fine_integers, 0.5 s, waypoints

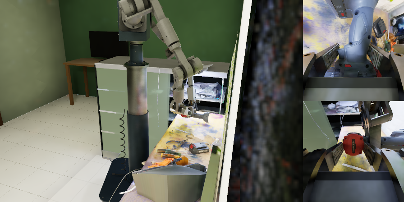R 321 -31 135, 26 82 -51, 95 -31 -1, 49. L 392 -7 107, 8 -55 -83, -37 -79 49, 63. Base. Camera 203 -1498 757, -7 94 -34, 100 7 0
32118,-3094,13488,-18741,-13529,-10600,4859,39162,-664,10702,25334,-4507,2455,6260,0,0,0

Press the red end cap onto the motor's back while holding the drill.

32360,-2621,13259,-18765,-13477,-10593,508,39192,-937,10908,25275,-4421,2467,2198,-1,0,3
